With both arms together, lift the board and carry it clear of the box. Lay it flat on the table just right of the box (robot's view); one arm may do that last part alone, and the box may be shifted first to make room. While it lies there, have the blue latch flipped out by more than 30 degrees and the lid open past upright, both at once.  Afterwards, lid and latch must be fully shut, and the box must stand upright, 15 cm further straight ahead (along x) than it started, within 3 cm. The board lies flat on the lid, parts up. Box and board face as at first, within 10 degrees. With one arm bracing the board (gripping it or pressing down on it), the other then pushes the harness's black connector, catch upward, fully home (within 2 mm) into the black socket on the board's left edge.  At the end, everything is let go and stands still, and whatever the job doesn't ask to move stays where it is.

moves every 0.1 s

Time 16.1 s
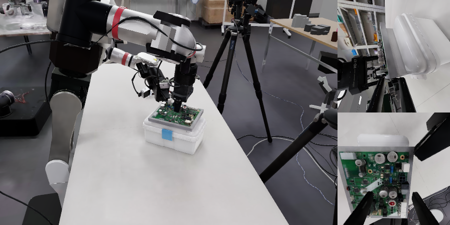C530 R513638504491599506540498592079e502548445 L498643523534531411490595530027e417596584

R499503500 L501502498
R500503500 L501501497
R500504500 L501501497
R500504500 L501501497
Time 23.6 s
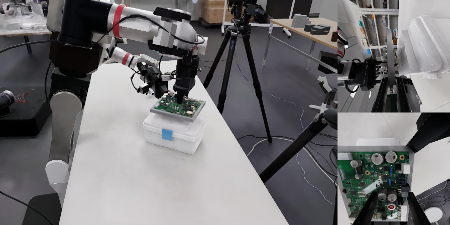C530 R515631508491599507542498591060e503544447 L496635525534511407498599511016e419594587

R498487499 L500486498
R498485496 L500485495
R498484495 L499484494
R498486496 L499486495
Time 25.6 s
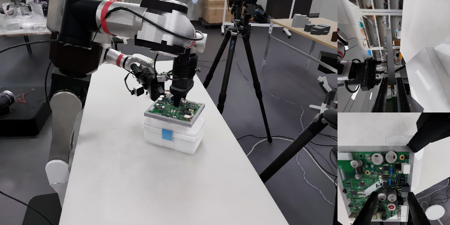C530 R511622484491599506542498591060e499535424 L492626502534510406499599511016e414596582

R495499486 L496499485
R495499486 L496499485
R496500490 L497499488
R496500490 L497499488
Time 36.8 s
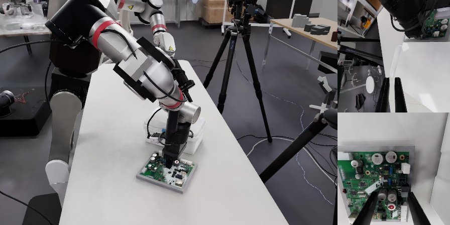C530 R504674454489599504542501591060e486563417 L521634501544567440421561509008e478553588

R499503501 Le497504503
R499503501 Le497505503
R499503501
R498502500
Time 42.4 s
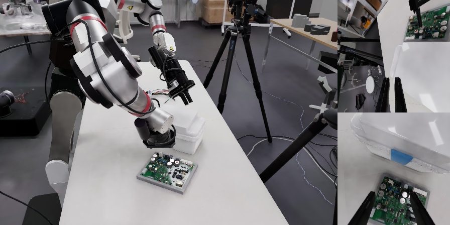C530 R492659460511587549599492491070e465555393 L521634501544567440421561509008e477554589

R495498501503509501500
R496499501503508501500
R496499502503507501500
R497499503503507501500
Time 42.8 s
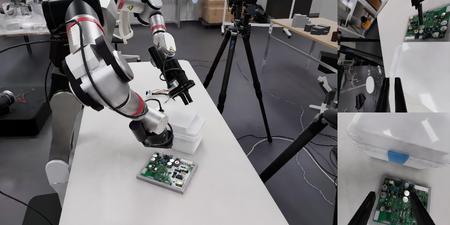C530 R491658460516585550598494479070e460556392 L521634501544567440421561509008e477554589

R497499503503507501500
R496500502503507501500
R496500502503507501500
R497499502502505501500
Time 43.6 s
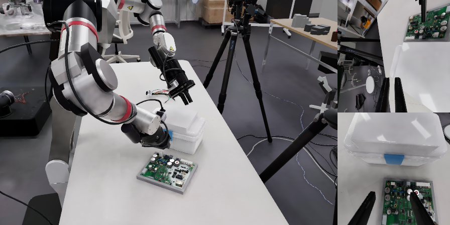C530 R489657460523582552593498462070e450560390 L521634501544567440421561509008e477554589

R497499502502507501500e482508500
R497499502502506501500e483507500
R497500501502503500500
hold
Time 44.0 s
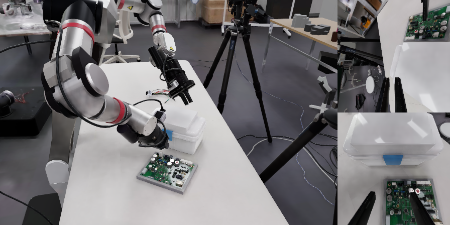C530 R488657461526581553590500457070e446562390 L521634501544567440421561509008e477554589

hold
hold
hold
R503503505 L500502500
R505505510 L499505500
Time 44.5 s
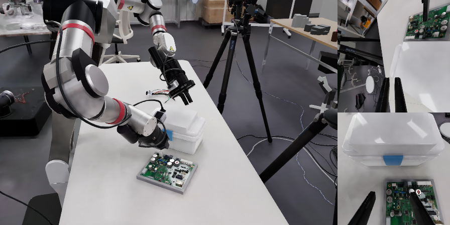C530 R489658462526581553590500456070e446563391 L521634502544567441421561509008e477554589

R507505513 L499506500
R506506513 L498506498
R506506513500499500500 L499506498
R505505510 L499505498
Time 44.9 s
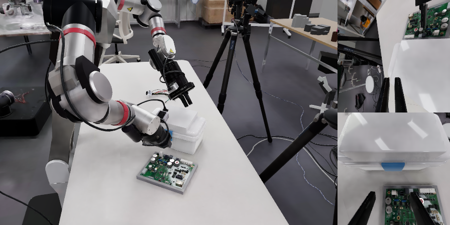C530 R491660467526581553590499457070e447568394 L521637502544567441421560509008e476557588

R506504510 L499505498
R505505511 L499505498
R505505511 L498505498
R504505509 L499504498
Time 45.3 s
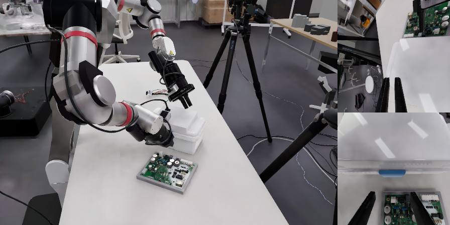C530 R493662471526581553590500457070e448572396 L521639502545567441421560509008e475558588

R504504509500499500500 L499504497
R504503508 L499503498
R504503507 L499503498
R503503507 L499503498
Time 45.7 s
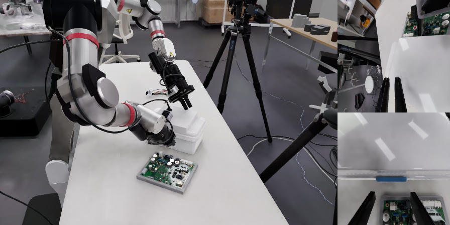C530 R495664474525581553591500458070e449574399 L521640502545567441421560509008e475559588

R501502505 L499502498
R501502504 L499502498
R502502504 L499502498
R503502505 L499502498
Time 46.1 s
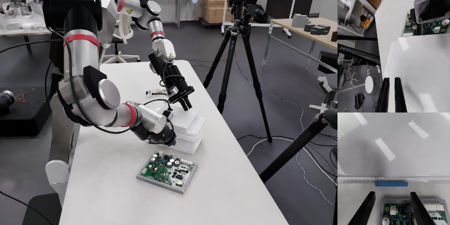C530 R496664475525581553590500457070e450575400 L521641502545567441421560509008e475560587

R502502505 L499502498
R501501504 L499502498
R501501503 L499502498
R502501503 L499502498
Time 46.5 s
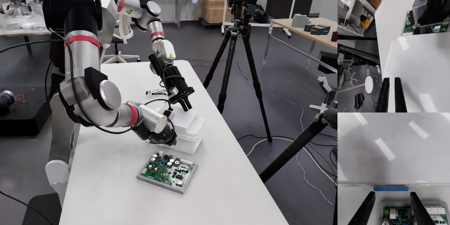C530 R496665476525581553591500457070e450576401 L521642502545567441421560509008e474561587

R501501503 L499502497
R501501503 L499501497
R501501503 L499501498
R501501503 L499501498
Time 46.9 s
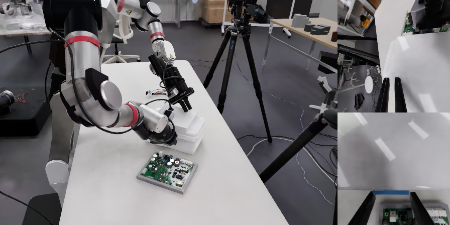C530 R497665477525581553591500457070e451577402 L521643502545567441421560509008e474561587

R501501503 L499502498
R501501503 L499501498
R501501503 L499501498
R501501503 L499502498
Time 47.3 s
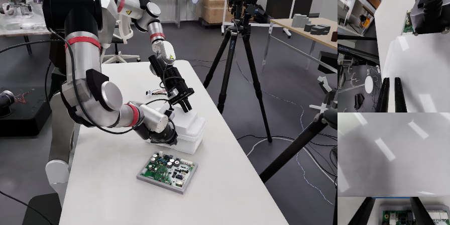C530 R497666478525581553590500457070e451578402 L521643502545567440421561509008e474562587

R501501503 L499502498
R501501503 L498503499
R501501503 L498503499
R501501503 L498503499
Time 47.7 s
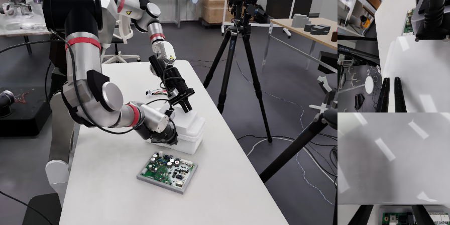C530 R498666479525581553590500457070e451579403 L521643501545566440421561509007e474562587

R501500502500499500472 L498503500
R500500501500499500472 L498503500
R500500500499500500484 L498503500
R501500499499500500495 L498503500
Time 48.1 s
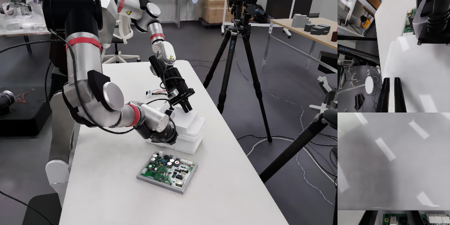C530 R497666480525581553591500458047e452579403 L521643501545566440421561509007e474562586

R501500499500500500495 L497503500
R500500499500500500495 L497503500
R501500499500500500505 L497503500
L498503500
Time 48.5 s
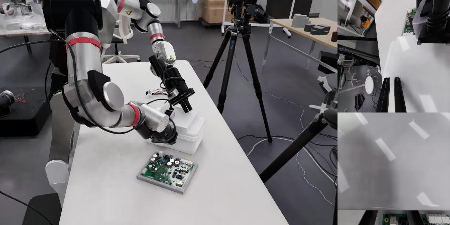C530 R497666480525581553591500458047e452579403 L521643501545566440421561509007e474563586

L498503500
L497503500
L497503500
L497503500
L497503500
L498503500
L498503500
L498503501
L497503501
L497503501
L498503501
L498504501
L497506501
L497506501
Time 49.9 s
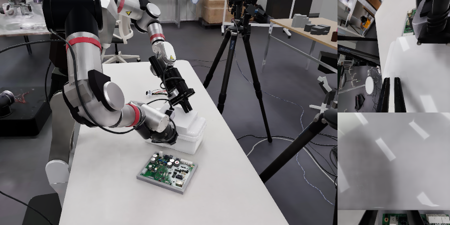C530 R497666480525581553591500458047e452578403 L521644501545566440422561509006e474563586

L497505501
L497505502
L497505502
L497505502
L497505502
L497505502
L497505502
L497505502
L497505502
L497505502
L497505502
L497505502
L497505502
R498499497 L497505502
R496497493 L497505502
R495496491 L497505502
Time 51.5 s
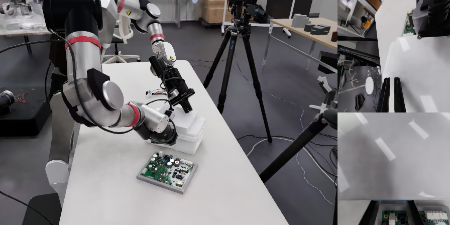C530 R497666478525581553591499458047e451577402 L521644501545566440422561509006e474563586

R495495492 L497505502
R494493493 L497505502
R494492494 L497505503
R494492496 L497505503
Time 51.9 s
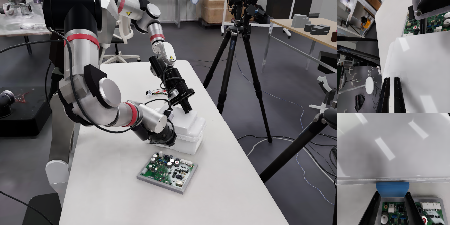C530 R496664474525581553591499458047e450574399 L521644500545566439422561509006e474563586

R494491497 L497505503
R495490498 L497505503
R495489499 L497505503
R495488500 L497505503
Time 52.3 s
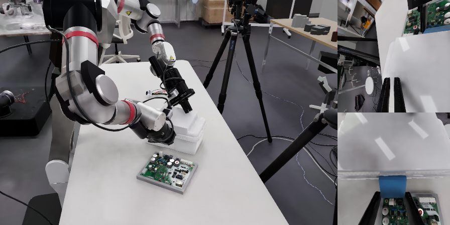C530 R495660471525581552591499458048e450571396 L521644500545566439422561509006e474563586

R496488501 L497505503
R497488503 L497505503
R497487504 L497505503
R497491505 L497505503
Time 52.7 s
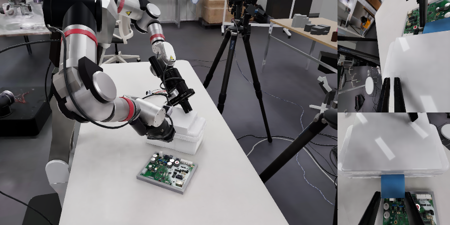C530 R495656471525582552591499458048e449569395 L521644500545566439422561509006e474563586

R498495505 L497505503
R498497505 L497505503
R498497505 L497505503
R498497505 L497505503
R497497505 L497505503
R498498505 L497505503
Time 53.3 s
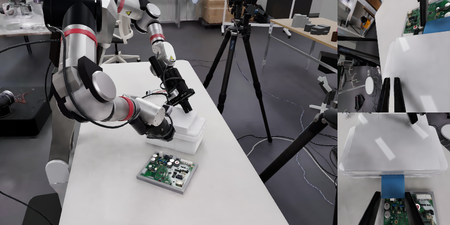C530 R494656471525581552591499458048e449568394 L521644500545566439422561509006e474563586

R499499503 L497505503
R499499502 L497505503
R500499502 L497505503
L497505503
L497505503
L497505502
L497505502
R500500501500500500490 L495500505
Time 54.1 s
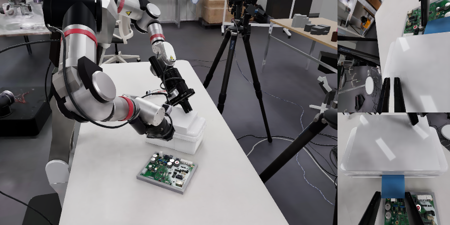C530 R494655472525581553591500458047e449568394 L521644501545566440421561509006e474563587

L493495508
L493491509
R501501497 L495488507
R501501497 L496486506
